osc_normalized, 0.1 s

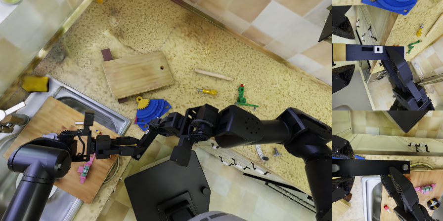R 399 14 136, 17 48 -86, 68 58 46, 32. L 360 82 123, -31 -91 -28, -50 -9 86, 51. Camera 363 79 799, 13 -20 -97, -36 -92 14

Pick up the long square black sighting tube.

[0.000, 0.000, 0.000, 0.000, 0.000, 0.000, 1.00, -0.004, -0.012, -0.006, 0.000, 0.000, 0.000, -0.08]
